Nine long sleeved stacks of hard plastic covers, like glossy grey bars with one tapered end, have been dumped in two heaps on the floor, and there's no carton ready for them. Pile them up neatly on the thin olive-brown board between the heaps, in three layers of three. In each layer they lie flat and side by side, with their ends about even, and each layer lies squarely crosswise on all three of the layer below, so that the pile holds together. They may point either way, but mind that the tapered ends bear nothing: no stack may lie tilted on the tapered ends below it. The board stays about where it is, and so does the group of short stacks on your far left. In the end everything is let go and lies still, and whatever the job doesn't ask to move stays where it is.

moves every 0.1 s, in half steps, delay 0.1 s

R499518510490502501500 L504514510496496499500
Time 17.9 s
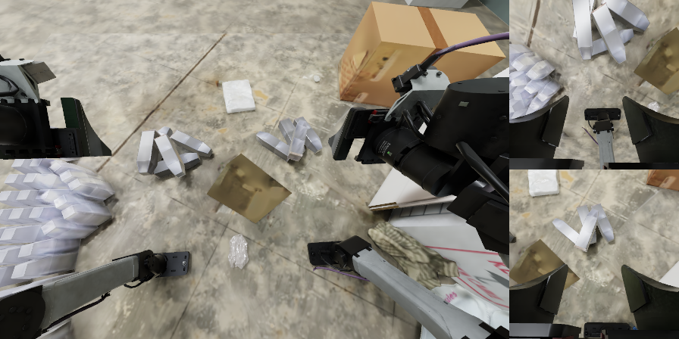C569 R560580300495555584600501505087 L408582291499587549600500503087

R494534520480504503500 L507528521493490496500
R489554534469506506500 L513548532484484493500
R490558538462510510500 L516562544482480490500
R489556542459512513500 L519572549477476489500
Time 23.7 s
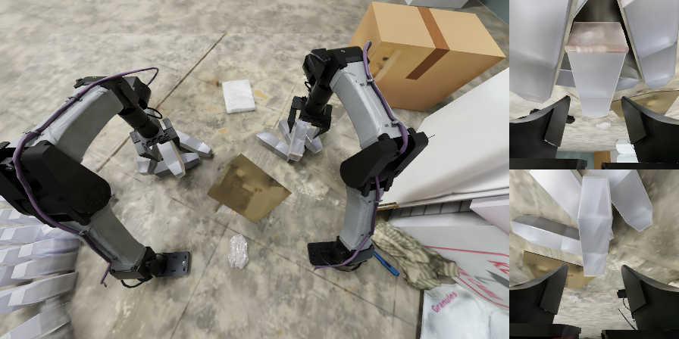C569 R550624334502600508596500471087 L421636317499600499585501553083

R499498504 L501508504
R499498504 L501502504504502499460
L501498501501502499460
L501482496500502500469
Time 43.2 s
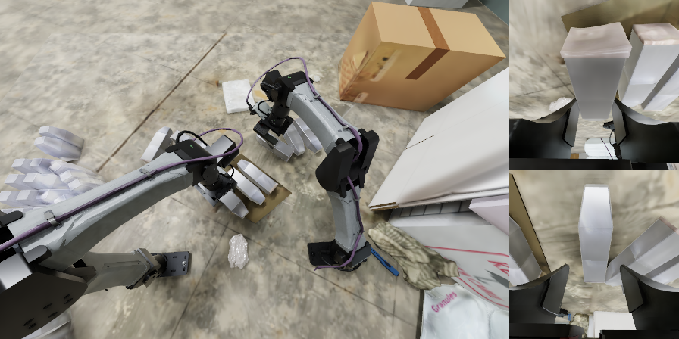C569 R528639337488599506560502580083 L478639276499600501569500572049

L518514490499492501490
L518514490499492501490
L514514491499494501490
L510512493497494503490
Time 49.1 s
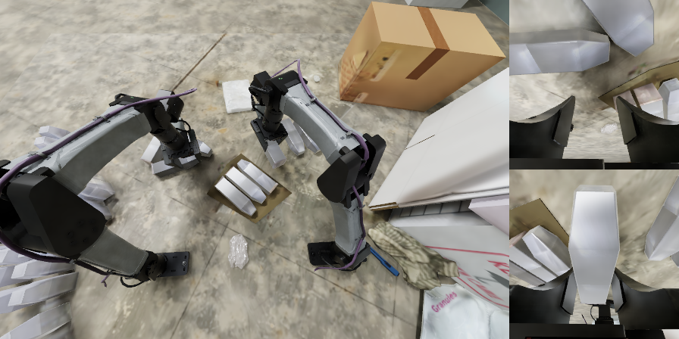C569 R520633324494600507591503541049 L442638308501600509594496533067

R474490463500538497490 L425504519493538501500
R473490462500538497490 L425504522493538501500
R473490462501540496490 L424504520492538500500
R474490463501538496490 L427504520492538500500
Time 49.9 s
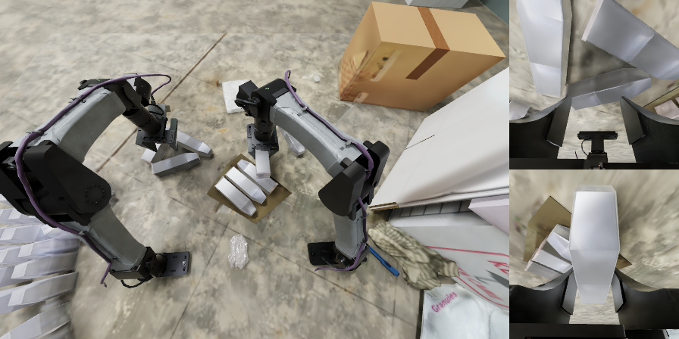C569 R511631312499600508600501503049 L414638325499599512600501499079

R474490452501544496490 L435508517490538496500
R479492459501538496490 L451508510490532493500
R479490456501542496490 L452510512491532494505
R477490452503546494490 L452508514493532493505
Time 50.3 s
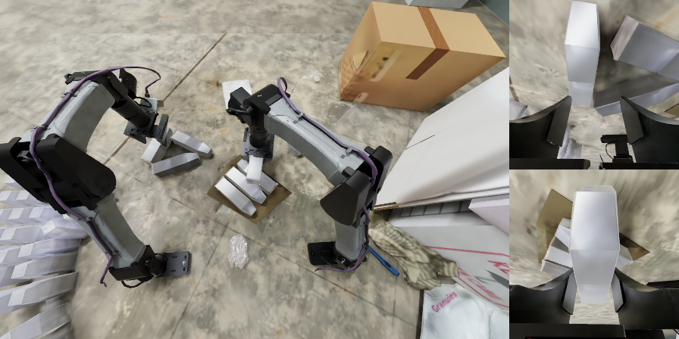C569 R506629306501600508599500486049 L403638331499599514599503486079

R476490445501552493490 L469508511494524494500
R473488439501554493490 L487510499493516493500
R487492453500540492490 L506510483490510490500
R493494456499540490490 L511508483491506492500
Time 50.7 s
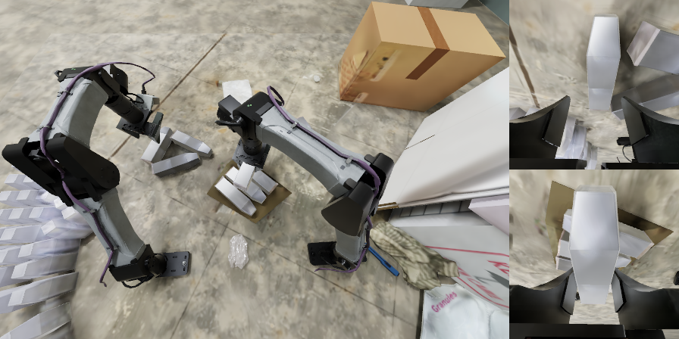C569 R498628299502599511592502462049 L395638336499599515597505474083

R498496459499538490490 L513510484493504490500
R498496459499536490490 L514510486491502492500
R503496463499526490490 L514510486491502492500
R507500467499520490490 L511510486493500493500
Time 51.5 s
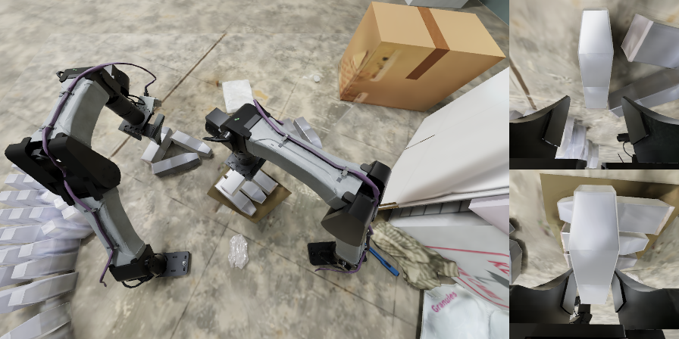C569 R493628292505599511579503439049 L397639334503599511596500472083

R507506473500512492490
R506504480500510492490
R508502486500506494490
R510500490500502494490
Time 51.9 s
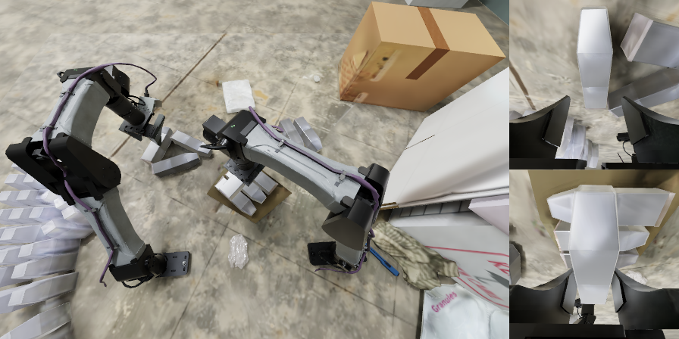C569 R492629290507599510575501434049 L397639334503599511596500472083

R510500490499500493490
R508498491500498494490
R508498491500498494490
R508498491500498494490
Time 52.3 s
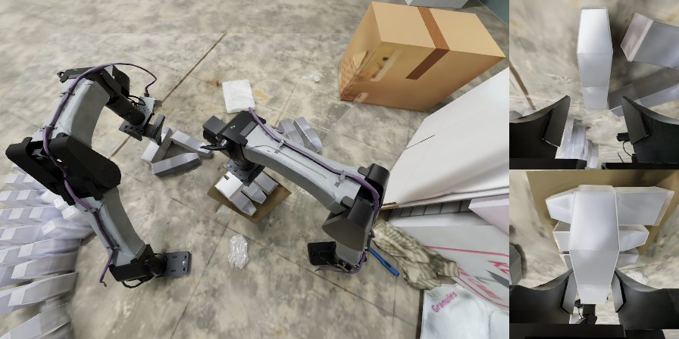C569 R492630289508599510574501433049 L397639334503599511596500472083

R508498491
R510498493
R510498493
R508498494
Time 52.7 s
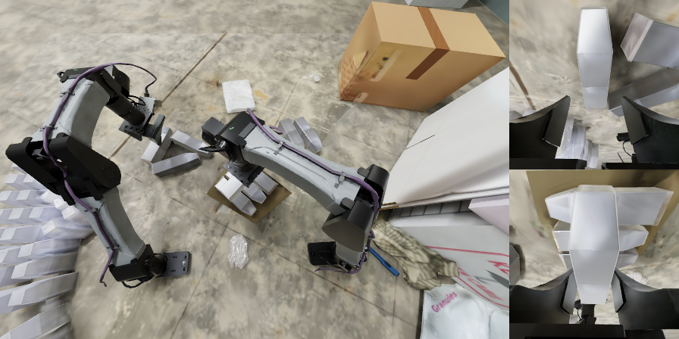C569 R492630289509599511575501434049 L397639334503599511596500472083

R506500497
R503502497
hold
hold
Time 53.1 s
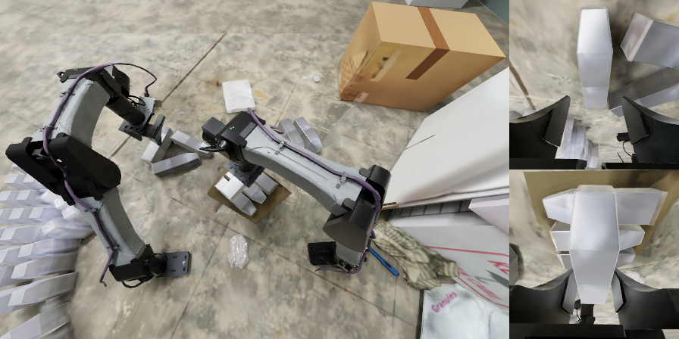C569 R493629288510599511575500434049 L397639334503599511596500472083

hold
R496510501500498503490 L499514507503498500500
R490520504499498507490 L499526516504498501500
R489528503499498510490 L499536516506498500500
R480528506500496514490 L499538518507498501500
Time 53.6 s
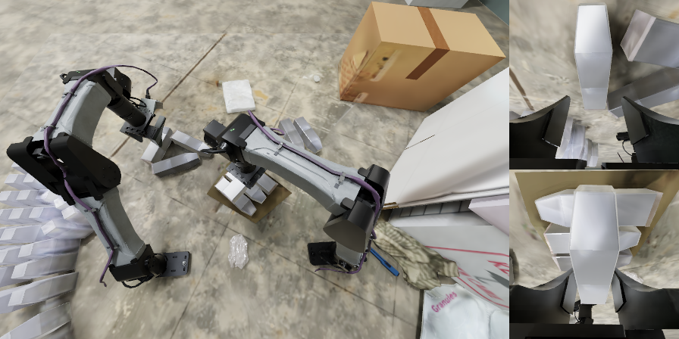C569 R495631287512599509575497434049 L397641333504600509596499472083

R476526507501496516490 L497540517507498501500
R473524510501496516490 L499534518509498503500
R473522510501498516490 L499528518509498503500
R476520510500498514490 L499524516509498503500
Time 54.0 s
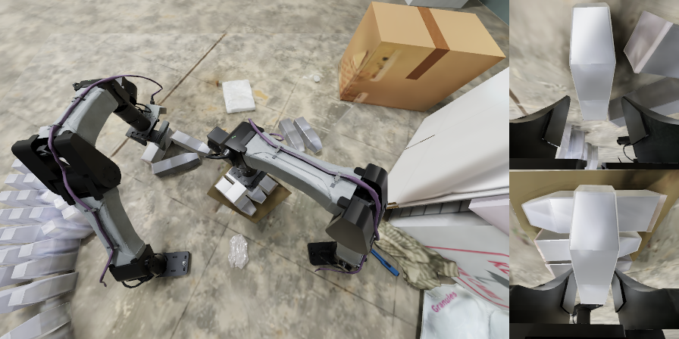C569 R496636286512599508575496434049 L398648332504600508596498472083

R477512509500496514490 L499512516509498503491
R479506510500496511490 L500504514507498501491
R480504509500496511504 L497496517509498503475
R480504509500498511500 L499494516509498503481
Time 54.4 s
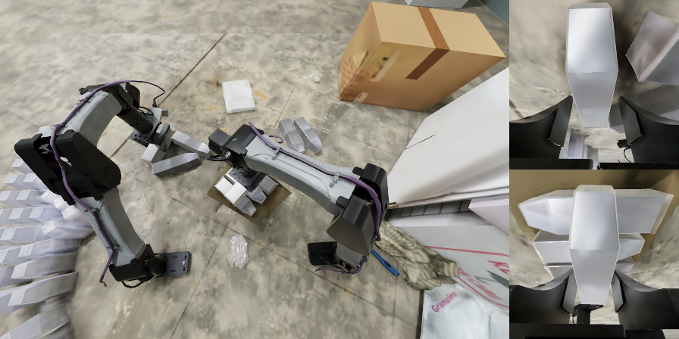C569 R495638286511599508575497434048 L398651332504600508596498472071

R480504509500498511500 L499494516509498503489
R480504509500498511500 L499494516507498501500
R483504509500496508500 L499494513507498501500
R487502504500498506500 L500494508
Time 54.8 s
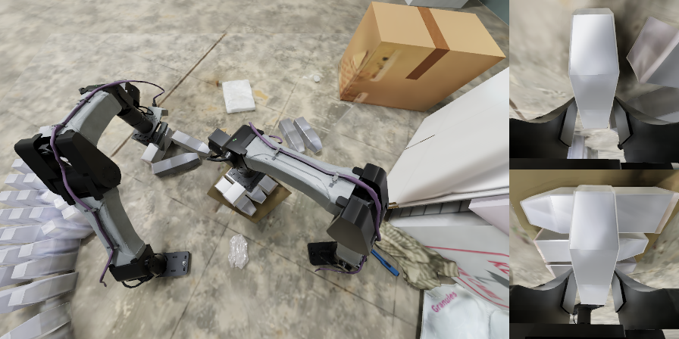C569 R494638286509599508575499434049 L397651333504600509596499473056

R493502501500498503514 L500494506504498501480
R496502501499500501507 L500494503501498501480
L499490501501500501488
L499492501501500501488
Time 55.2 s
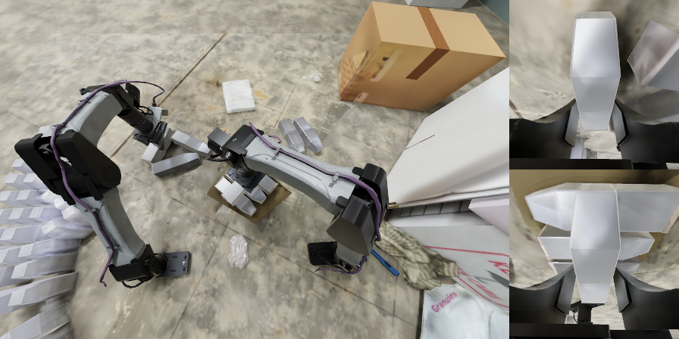C569 R493638287506599508576501435058 L397651334503599510596499474049

L497492503501500501488
L499492501
L497492503
R504502499 L499492501
R508502497499500496500 L499492499500500500490
R513482493497500494500 L500476492497500500490
R518462490494500492500 L501462487496500499490
R516434493496500493500 L503438483493500499490
R517416494496500493500 L504422476490500499490
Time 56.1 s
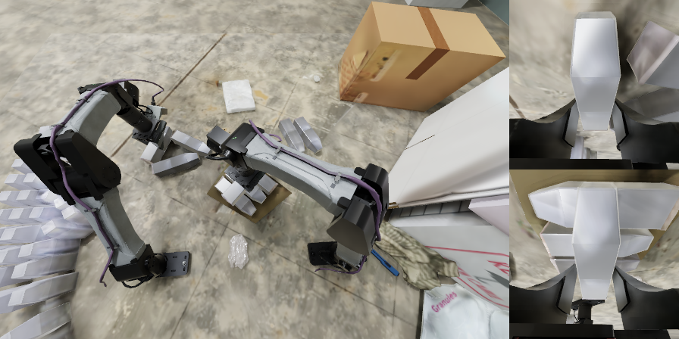C569 R492635287505600508576502435056 L397649334503599511596500474049

R538434513497490494500 L511412477493500499490
R562458531496482493500 L515414476493500499490
R569484529494482492500 L515438473490500499490
R574492536496476493504 L532460470490504499490
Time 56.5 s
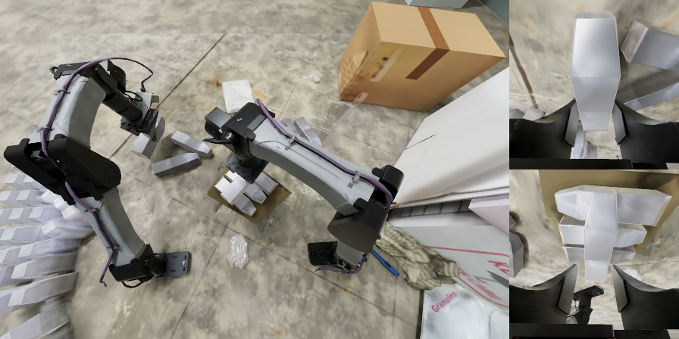C569 R494625291503599510579504438056 L397634336502599516597502474049

R572496535499468496500 L555486467490508499490
R578502538497462497500 L572490467490512499490
R560502528500470500500 L559480477497510500490
R557504534501468501500 L559472483506510500490
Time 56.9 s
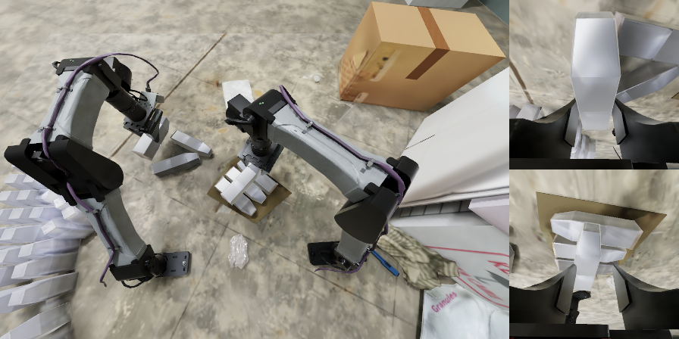C569 R506625298504600508585501448059 L404632333503599511595500470049

R558506535501466501500 L563478473506510500490
R567508543501462501500 L576486468504510501490
R557506536501470501500 L562490483506510500490
R557506536501470501505 L566492484506510500490
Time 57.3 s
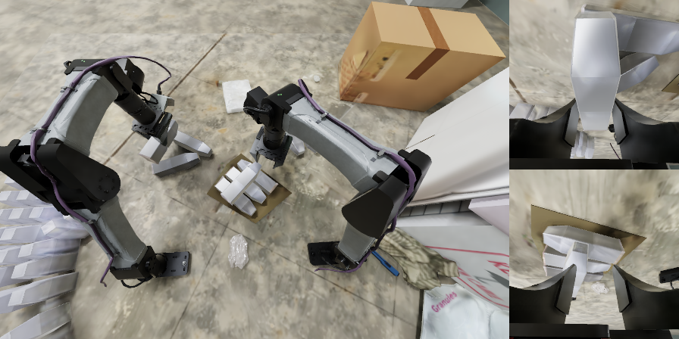C569 R516627305504600508592500460059 L415630327504599510594500465049

R557508536501466501505 L566496478506510500490
R567510541501462501500 L576496468503510500490
R557510534501470501500 L561490476503508500490
R558512535500468500500 L566490478504510499490
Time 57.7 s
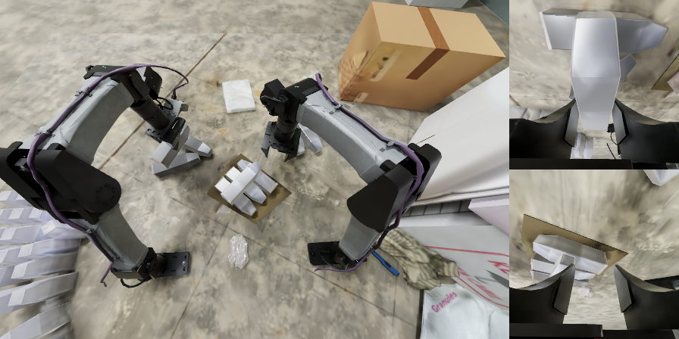C569 R526628311502600508596500473063 L425630323505599509591500459049

R558516538500464500500 L568494474503510500490
R567518543500462500500 L576496463501510501490
R554520539500470500500 L562494471503508500490
R554524539499468499505 L563494473503508500490
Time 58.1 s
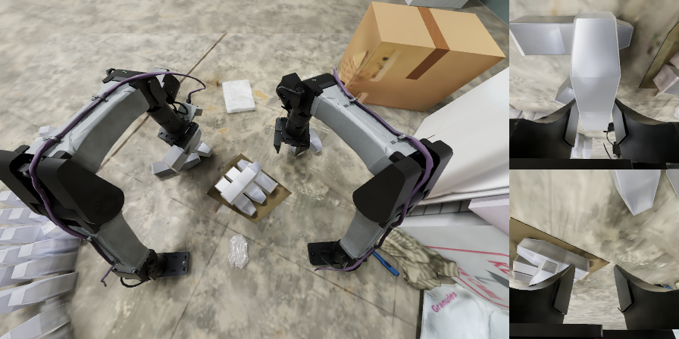C569 R536628317501600509599500488063 L437630319505599509588500453049

R554530545497466500505 L563494473503508500490
R563534553497462500500 L573496466501510499490
R553530546497472500500 L559496471501508499490
R553528546497470500500 L563494470501510499490
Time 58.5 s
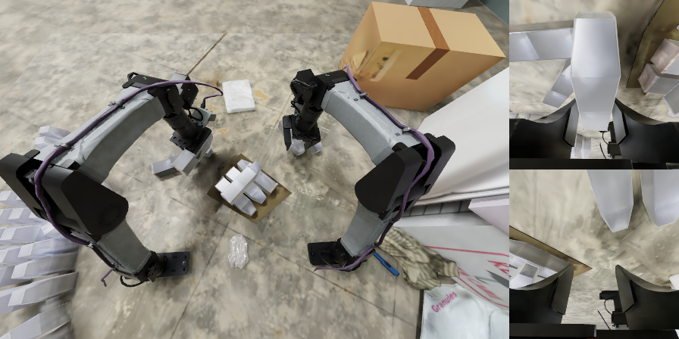C569 R546630322500600508600500502067 L447630315505599509585500447049

R553526546499466501500 L565494469501510499490
R564530552499462501500 L575496461500510500490
R553528538496470501500 L559496469500508500490
R553530538494470500505 L559496469500508500490
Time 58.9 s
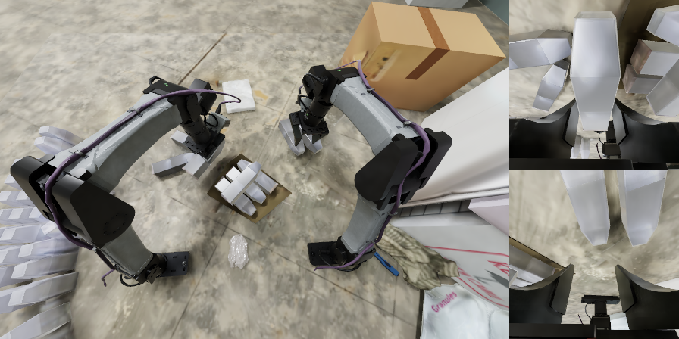C569 R556632329499600508599500516067 L459630310506599508581500442049

R547528535494468500505 L554496471500506500490
R548528534494470500500 L554498471500506500490
R545528520492476500500 L548498477501506499490
R538528513489480500500 L542498483503506500490
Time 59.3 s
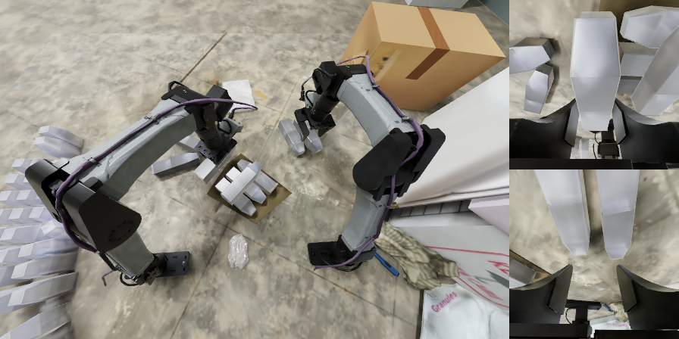C569 R563634337497599511596499529071 L468630306507599508579499438049

R528526508489482500500 L534498489503504500490
R524526507490484501500 L528498491
R521526501490486501500 L525498494503504500490
R520524500490488501500 L523498497
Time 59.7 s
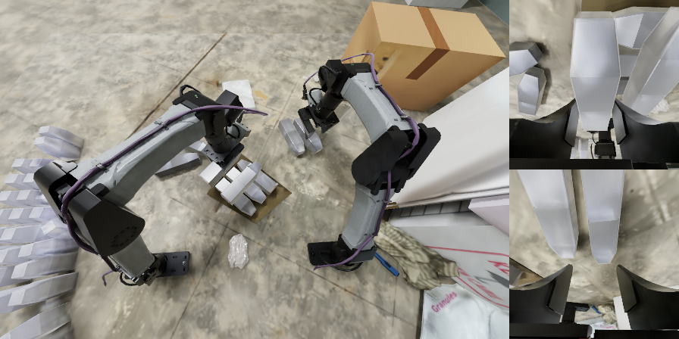C569 R568635341497599511593499537071 L472630303507599507577499436049

R518524501490490501500 L521498498
R517524503490492501500 L523498500501502499490
R516526501490492501500 L523500500
R514526497489494500500 L520500500500504500490
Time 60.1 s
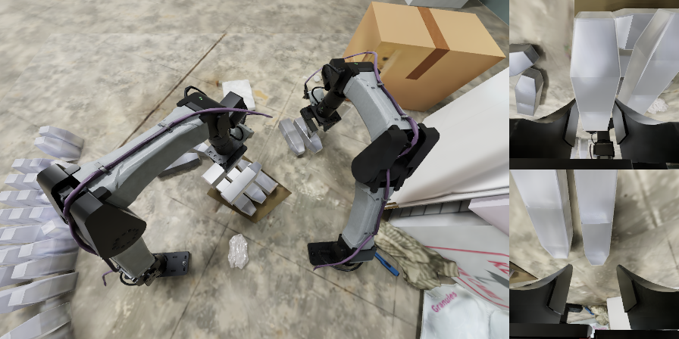C569 R571635343496599512591499541071 L475630302508599508576499435049

R510526493489496500500 L516504501
R506524491489498500500 L511506503
R504524490490500501500 L507510501
R504522490490500501500 L506512500
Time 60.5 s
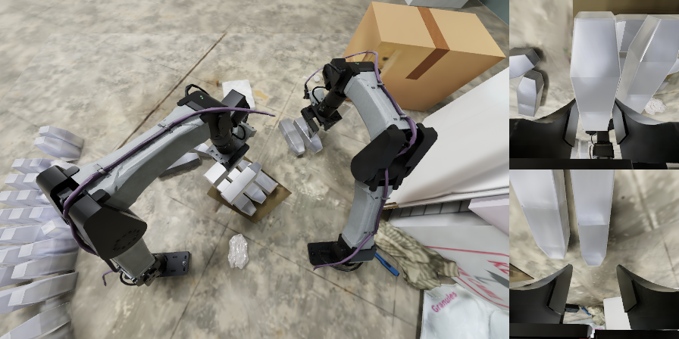C569 R572635344496599511590498543071 L477629302509599510576500435049

R504524490490502501500 L506512500
R504522490490502501500 L504512499
R503514491493502501500 L501510496
R500504494 L499506496
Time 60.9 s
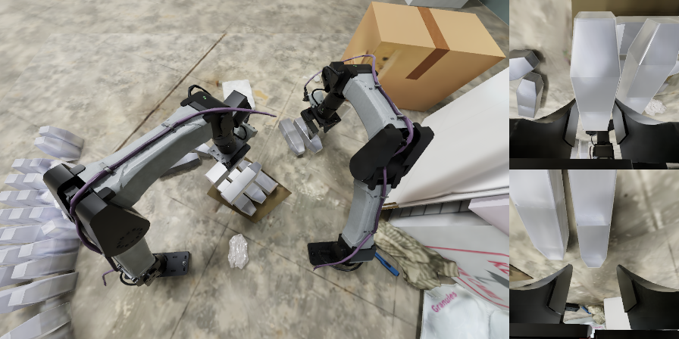C569 R572638343496600508590500543071 L477630303509599509575499434049

hold
R499496501
R499496501
R499496501
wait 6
R497502514503500500500 L499510496
R496504527507500501500 L500520494
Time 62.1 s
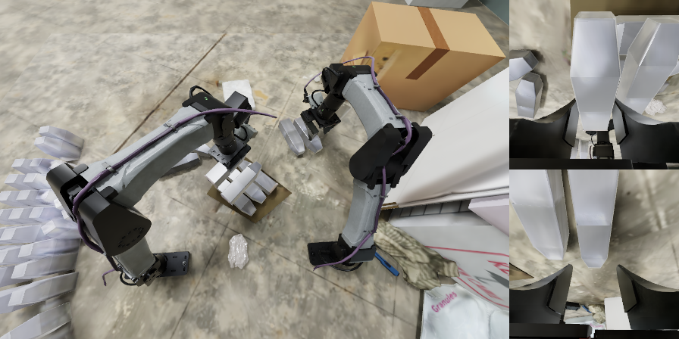C569 R572638342495600507590501543071 L477630303508599509575499434049

R494516528509500503500 L499530490
R493532521507498504500 L499534487
R496534516501500501500 L508526491
R497532511497500500500 L518514496507500496490
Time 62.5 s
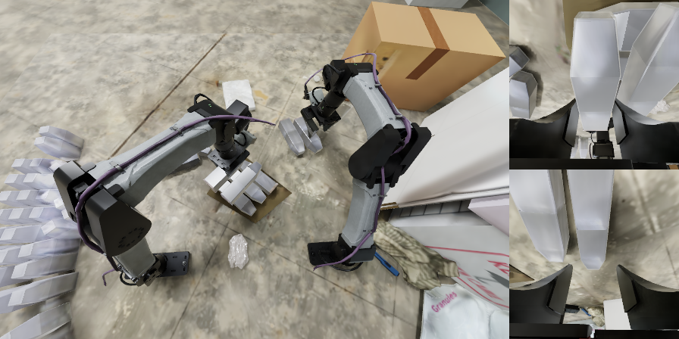C569 R572638345494599510590501543071 L476635299505600504575499434049

R497530517503500500500 L523504500510500493490
R497532523507500501500 L518502501510500493490
R497534517507500501500 L511500503508498494490
R497536514507500501500 L506500503506496494490
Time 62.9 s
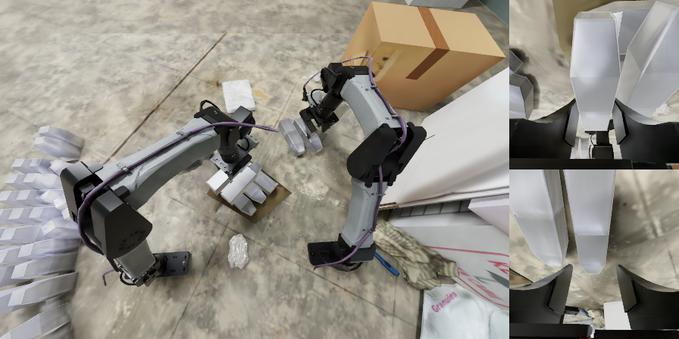C569 R571641345494599509590501543071 L477637298504600504574500433049

R497534514507500501500 L506498503506498494504
R499528516510500501500 L506498503506498494500
R499524516510500501500 L506498503506498494514
R497522514510500501500 L506498503506498494507
